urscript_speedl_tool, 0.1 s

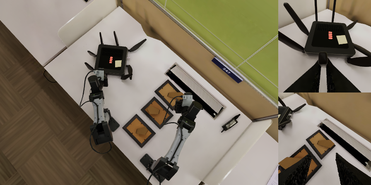R 268 1182 259, -2 70 71, 100 4 -2, 61. L -249 1277 466, 8 57 82, 100 -2 -9, 14. Camera 1384, 0 97 26, 100 0 0

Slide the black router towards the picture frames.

speedl(in_tool([-0.009, 0.002, 0.004, 0.00, 0.00, 0.00]), a=5) # right
rq_move(92) # right
speedl(in_tool([-0.022, 0.156, -0.025, 0.53, 0.04, -0.30]), a=5) # left
rq_move(255) # left
